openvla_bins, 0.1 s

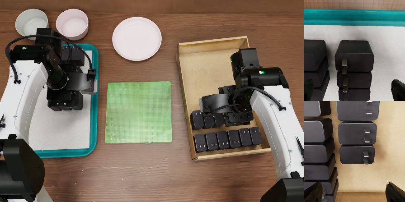R 229 30 767, 0 29 96, -10 -95 29, 67. L -258 -29 798, -2 27 96, 2 96 -27, 82. Camera 877, 1 -28 -96

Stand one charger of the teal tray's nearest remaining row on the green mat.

128 129 128 127 128 124 184 128 128 128 128 128 128 227
